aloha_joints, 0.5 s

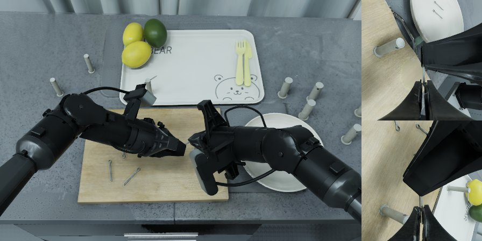R joints 36 86 -65 30 33 -115, 306 -7 124, 40 60 -69, 60 40 69, 2. L joints -20 90 -67 -57 60 29, 285 26 124, 6 -78 -62, -42 -59 69, 2. Camera 5 11 705, 51 2 -86, 3 -100 -1
[-0.341, 1.568, -1.169, -1.001, 1.041, 0.509, 0.02, 0.635, 1.500, -1.139, 0.517, 0.567, -2.000, 0.02]

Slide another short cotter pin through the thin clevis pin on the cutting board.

[-0.342, 1.568, -1.169, -1.002, 1.041, 0.509, 0.00, 0.635, 1.500, -1.139, 0.517, 0.567, -2.000, 0.15]
